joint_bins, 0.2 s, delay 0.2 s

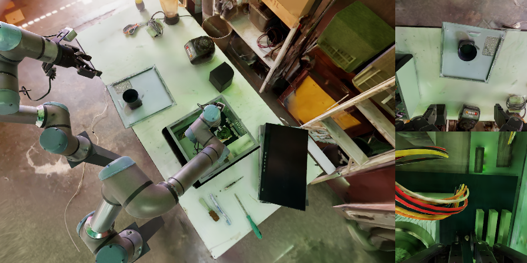R joints 101 -45 77 -135 -89 12, 751 -24 38, 22 5 -97, 0 100 5, 15. L joints 73 -126 111 -102 -81 -16, 375 372 440, 49 1 -87, -3 100 -1, 87. Camera 449 -277 1158, 16 23 -96, 83 -56 0

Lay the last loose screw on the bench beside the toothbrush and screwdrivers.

128 128 128 128 128 128 43 128 128 128 128 128 128 254
